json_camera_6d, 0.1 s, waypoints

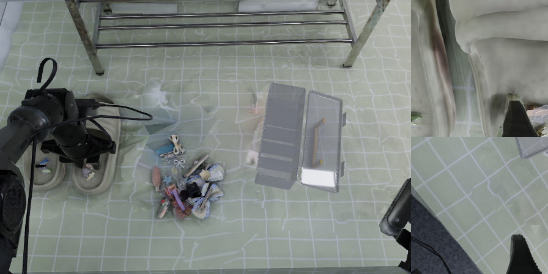R 319 140 602, -12 6 99, 56 -82 12, 31. L -253 53 791, 0 48 88, 100 1 0, 30. Camera 761, 0 -45 -89
{"right": {"position": [0.319, 0.140, 0.602], "rotation": [-0.818, -0.571, -0.068, 0.562, -0.818, 0.121], "gripper": 0.031}, "left": {"position": [-0.253, 0.053, 0.791], "rotation": [0.006, -0.877, 0.481, 1.000, 0.006, -0.002], "gripper": 0.030}}

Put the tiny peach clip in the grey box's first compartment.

{"right": {"position": [0.320, 0.140, 0.602], "rotation": [-0.817, -0.572, -0.069, 0.562, -0.818, 0.123], "gripper": 0.030}, "left": {"position": [-0.253, 0.054, 0.792], "rotation": [0.007, -0.884, 0.468, 1.000, 0.006, -0.005], "gripper": 0.020}}
